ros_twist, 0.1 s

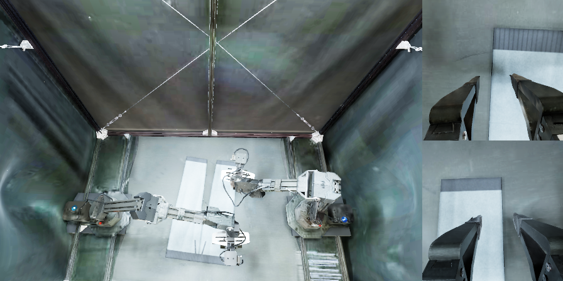R 194 -129 72, 58 -5 -82, -11 -99 -2, 37. L -146 -98 54, -34 -8 -94, -1 100 -8, 37. Camera -225 13 1247, 45 -1 -89, 1 -100 2

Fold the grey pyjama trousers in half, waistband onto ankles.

right_twist: {linear: {x: -0.002, y: 0.006, z: 0.007}, angular: {x: 0.06, y: 0.02, z: 0.02}}
right_gripper: {position: 0.037}
left_twist: {linear: {x: 0.002, y: 0.006, z: -0.002}, angular: {x: 0.00, y: 0.00, z: 0.00}}
left_gripper: {position: 0.037}
